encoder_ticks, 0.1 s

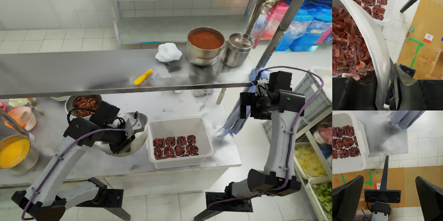R joints -10 85 111 -87 -6 -9, 277 -339 450, 51 1 -86, 0 -100 -2, 87. L joints -28 62 77 -77 26 30, 149 156 383, 16 -58 -80, -91 -40 11, 17. Camera -162 16 1117, 56 -1 -83, 2 -100 3
1932,3011,3316,1063,1980,1948,87,1731,2755,2922,1168,2342,2386,17

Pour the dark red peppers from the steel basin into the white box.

1932,3011,3316,1063,1980,1948,87,1658,2848,3063,1176,2302,2331,0
